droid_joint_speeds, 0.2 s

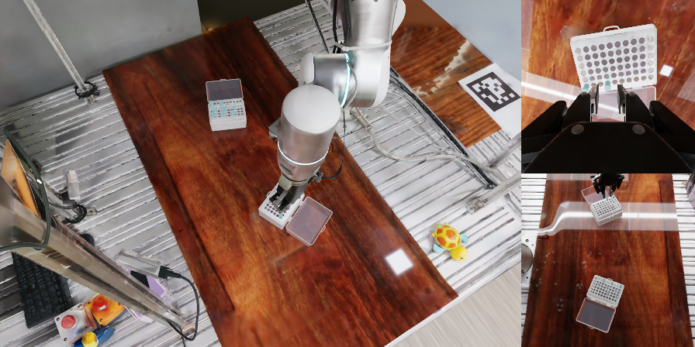R joints 7 -18 39 130 -19 53 133, 374 265 100, 0 0 -100, -95 -31 0, 23. Camera 633 541 1001, -23 -39 -89, -88 48 2

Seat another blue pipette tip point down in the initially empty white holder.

[0.00, 0.00, 0.00, 0.00, 0.00, 0.00, 0.00, 0.77]
